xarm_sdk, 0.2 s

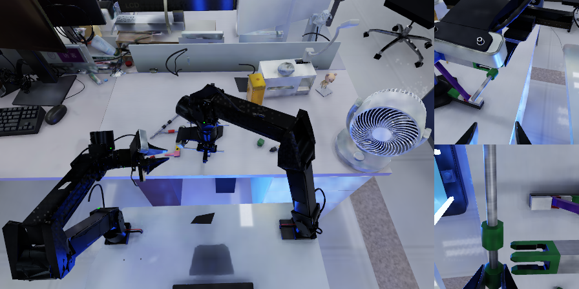R 239 -1 137, 4 0 -100, 99 -13 4, 13. L 201 141 169, 23 -93 -27, -97 -24 0, 28. Camera -195 -25 835, 54 0 -84, -3 -100 -1
right.set_servo_cartesian([239.0, -0.5, 136.6, 177.5, -0.5, 82.6])
right.set_gripper_position(123)
left.set_servo_cartesian([201.3, 140.9, 168.9, 179.8, -74.2, -75.7])
left.set_gripper_position(269)

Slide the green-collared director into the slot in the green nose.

right.set_servo_cartesian([239.3, -0.5, 136.6, 177.5, -0.4, 82.7])
right.set_gripper_position(0)
left.set_servo_cartesian([201.1, 140.9, 168.8, 179.7, -74.2, -75.6])
left.set_gripper_position(280)
